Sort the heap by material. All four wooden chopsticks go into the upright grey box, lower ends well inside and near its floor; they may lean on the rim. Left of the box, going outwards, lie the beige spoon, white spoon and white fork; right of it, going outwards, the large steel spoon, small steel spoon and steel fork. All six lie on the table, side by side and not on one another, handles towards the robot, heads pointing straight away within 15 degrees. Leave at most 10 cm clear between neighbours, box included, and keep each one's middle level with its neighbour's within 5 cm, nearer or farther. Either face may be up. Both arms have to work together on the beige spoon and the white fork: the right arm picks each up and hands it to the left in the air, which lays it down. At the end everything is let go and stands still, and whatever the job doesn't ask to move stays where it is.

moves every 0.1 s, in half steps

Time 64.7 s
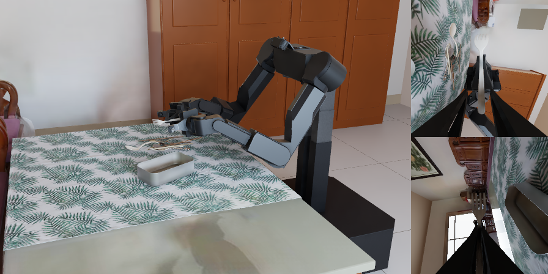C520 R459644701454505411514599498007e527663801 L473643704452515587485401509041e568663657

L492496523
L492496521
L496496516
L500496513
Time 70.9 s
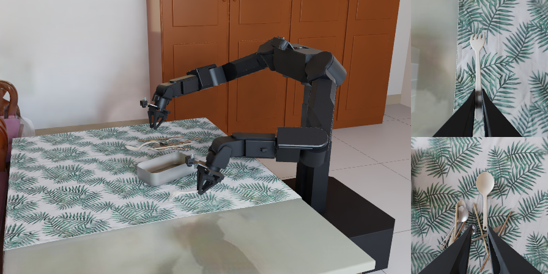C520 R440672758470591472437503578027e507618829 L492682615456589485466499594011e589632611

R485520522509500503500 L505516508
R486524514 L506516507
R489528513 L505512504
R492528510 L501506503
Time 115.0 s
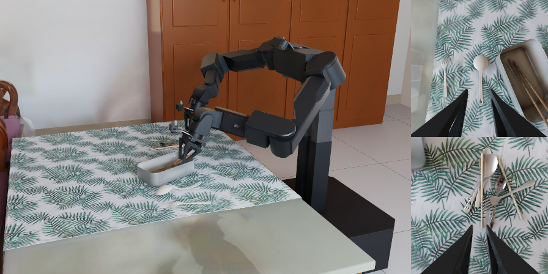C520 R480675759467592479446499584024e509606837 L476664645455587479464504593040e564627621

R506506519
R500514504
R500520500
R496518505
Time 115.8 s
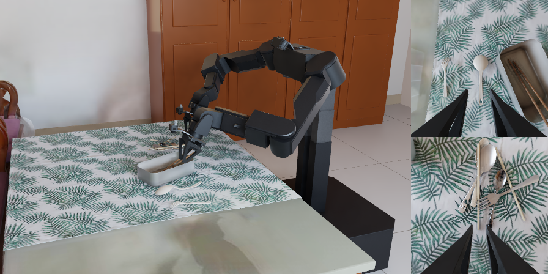C520 R480680761466592479446500584024e510608838 L476664645455587479464504593040e564627621

R498512499
R500504500
hold
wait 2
R494528493499502502500
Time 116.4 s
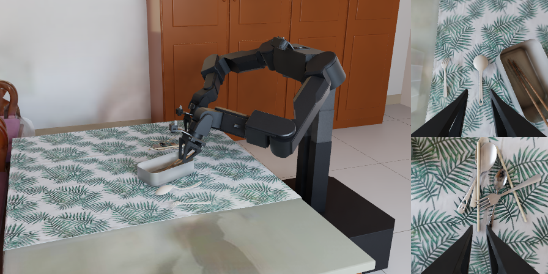C520 R479682760466591478446500584024e510610837 L476664645455587479464504593040e564627621

R487556484
R493552489
R493534495
R491524501
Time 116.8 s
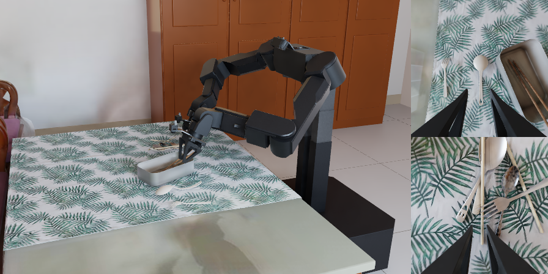C520 R478690758465591478446500584024e509614834 L476664645455587479464504593040e564627621

R492526505
R499520502
R500510500
R501506503
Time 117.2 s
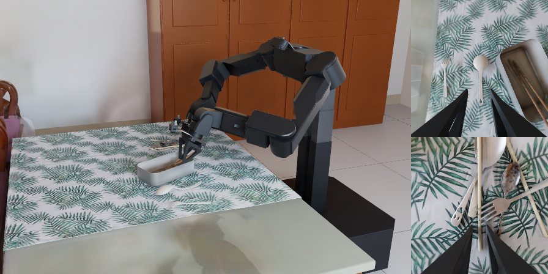C520 R477692758465591478447500585024e509615833 L476664645455587479464504593040e564627621

R501504503
R502504501
R502504501501500498476
R502504501501500498476
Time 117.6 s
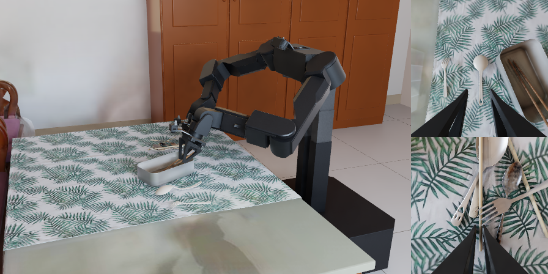C520 R477693758466591478446500584008e509615833 L476664645455587479464504593040e564627621

R500502504501500498489
R499502504
R499502504
R499502504
R499492504
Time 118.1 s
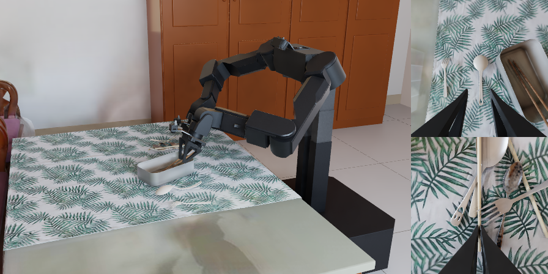C520 R477693758466591478446500584004e509615833 L476664645455587479464504593040e564627621

R499482502
R505472491
R513464477
R514448473
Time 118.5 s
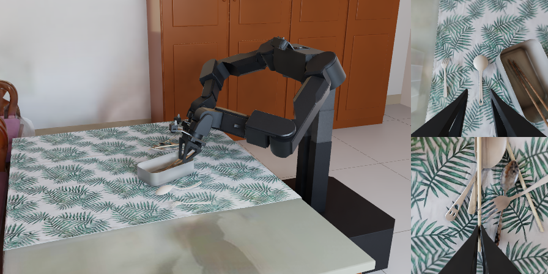C520 R478691758466592481448499585004e508615833 L476664645455587479464504593040e564627621

R513438475495496502497
R516418485497496503497
R522404493
R510426495494496504497
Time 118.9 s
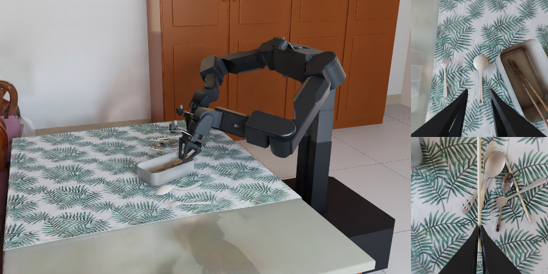C520 R481678755467592480447499585004e507609833 L476664645455587479464504593040e564627621

R504462500494496504497
R502486501
R503488497
R503488497
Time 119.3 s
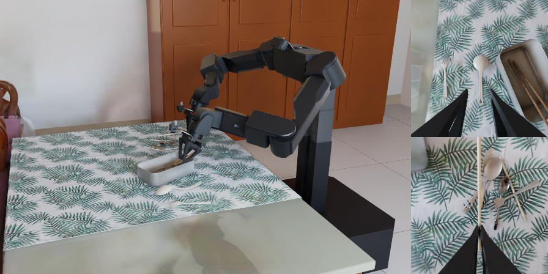C520 R481676756466592479446499584004e507608834 L476664645455587479464504593040e564627621

R503490497
R501490498
R497494501
R500496500
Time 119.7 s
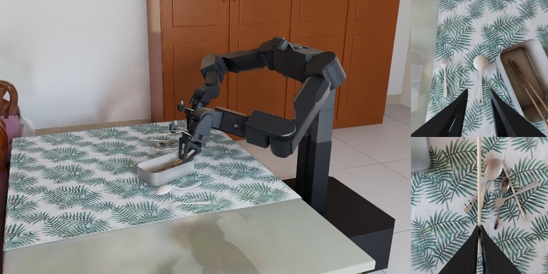C520 R481675755466592478446500584004e507607834 L476664645455587479464504593040e564627621

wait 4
R496494471504498495497
R492488442508496490497
R483482413507492492497
R488494440504494495497
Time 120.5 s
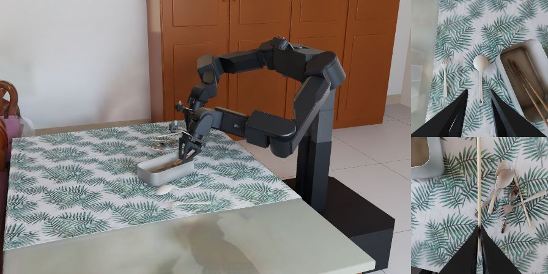C520 R481671746471593480443500582004e502607826 L476664645455587479464504593040e564627621

R487502459507498494497
R486502457512498490497
R481490425512494491497
R489490438506494496497
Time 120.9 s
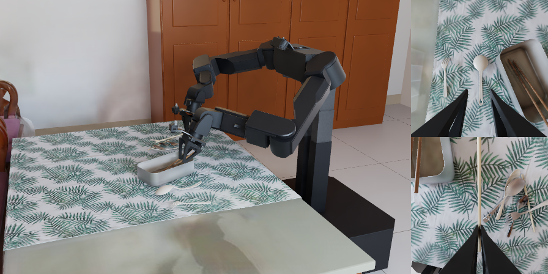C520 R479670736477596484441499580004e497605815 L476664645455587479464504593040e564627621

R486496452506496496497
R484500456510498489497
R478492428510496491497
R488490440506496496497
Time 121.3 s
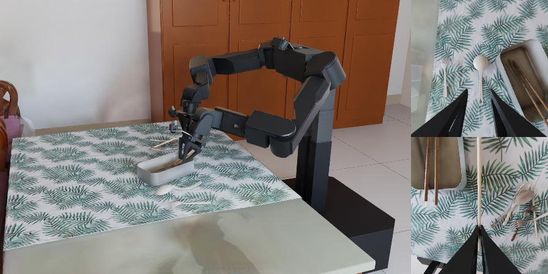C520 R478668723483598486436500577004e493603802 L476664645455587479464504593040e564627621

R488496453508498495497
R485498454512498491497
R476490427509496493497
R488490440506496496497
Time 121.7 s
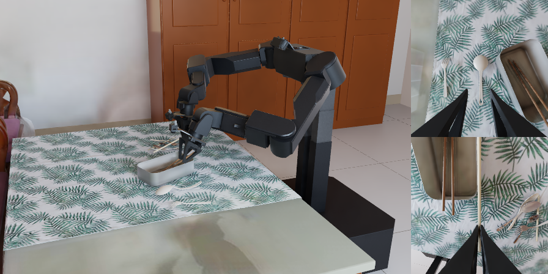C520 R477666712489599490433500575004e491600790 L476664645455587479464504593040e564627621

R484494451508500495497e496470435
R482496451510498491497e497462427
R471488434510496495497
R483498425511494493497
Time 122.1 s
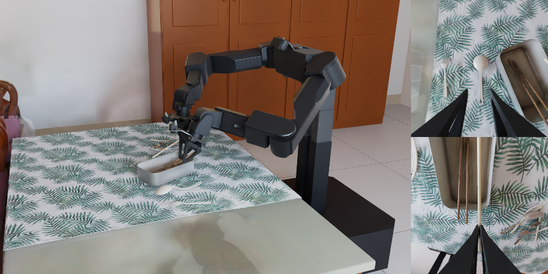C520 R475664701495600495430500571004e491595776 L476664645455587479464504593040e564627621

R483518436512498491497
R481542463508502495497
R485550482504506500497e508506454
R494554498505504498497e507504469
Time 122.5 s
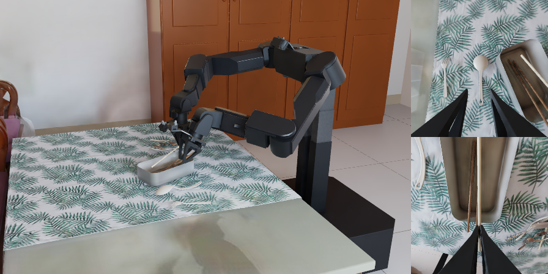C520 R474668693499600497429502571004e492595765 L476664645455587479464504593040e564627621

R491546507506502500497
R495532496
R503532497
R505532498
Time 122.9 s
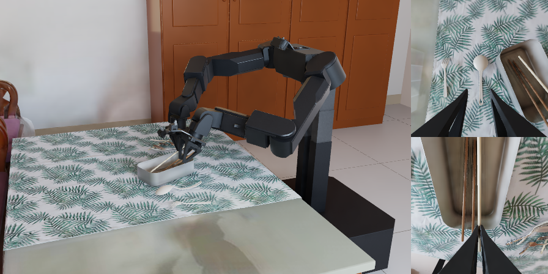C520 R472674694499600498430500571004e493597764 L476664645455587479464504593040e564627621

R503528499
R502526501
R502526501e504502482
R502528501e505502481
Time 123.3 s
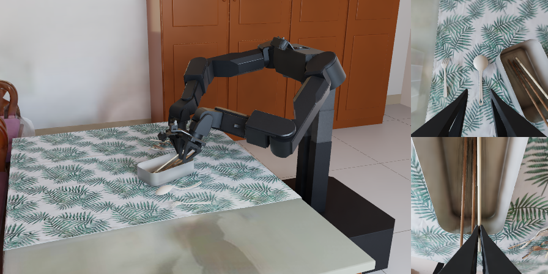C520 R472678694499600498430501572004e493599763 L476664645455587479464504593040e564627621

R500518500
R499508497504500501514
R499506497502500501512
R499506497502500501510
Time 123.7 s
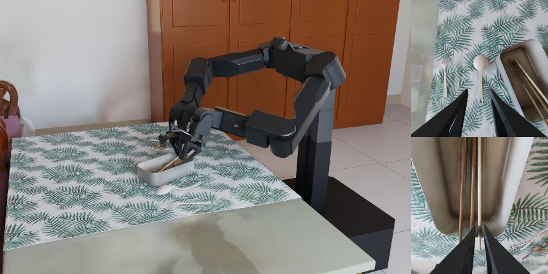C520 R473679694499600499430500571014e493599762 L476664645455587479464504593040e564627621

R498504499
R498504499
R501504498
hold
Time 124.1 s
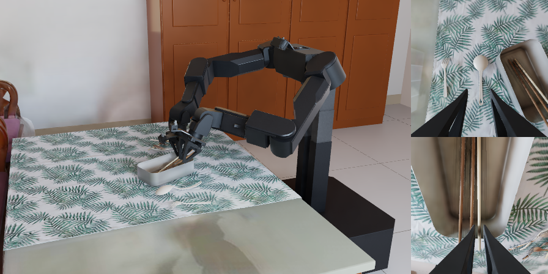C520 R473680694499600499430499571015e493599761 L476664645455587479464504593040e564627621

hold
hold
hold
R499470508
R496438516
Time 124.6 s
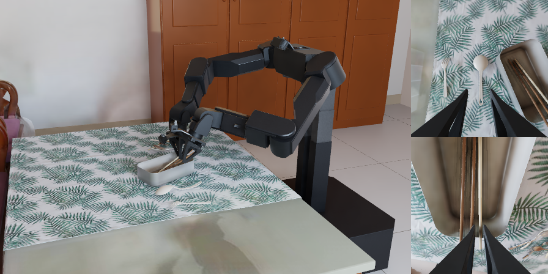C520 R473680694499600500430500571015e493599761 L476664645455587479464504593040e564627621

R497438537497512508506
R493460566495528513506
R510490578493530508500
R522502574493528506500
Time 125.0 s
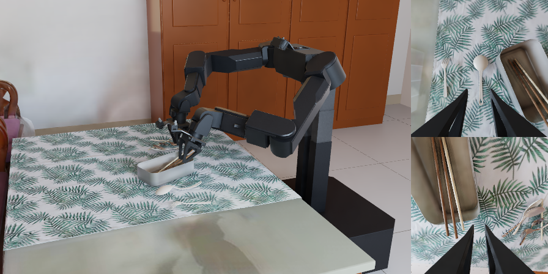C520 R470671707490599500447495585020e491593773 L476664645455587479464504593040e564627621

R527504544495516502500
R524504545495516502500
R515500559493528506500
R518502549493520502500
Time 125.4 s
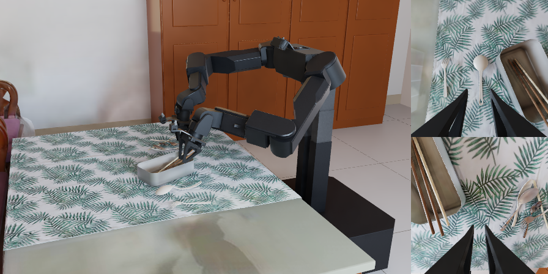C520 R472672718485599499463495593020e490597783 L476664645455587479464504593040e564627621

R515504557494520504500
R514500561493526508500
R521500542492516504500
R514504554494522504500
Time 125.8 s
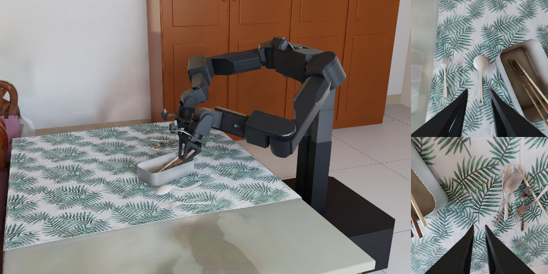C520 R473673727480598500477496597020e491602793 L476664645455587479464504593040e564627621

R510498559493528508500
R516500544492518504500
R510506548494520504500
R505504544495524509500
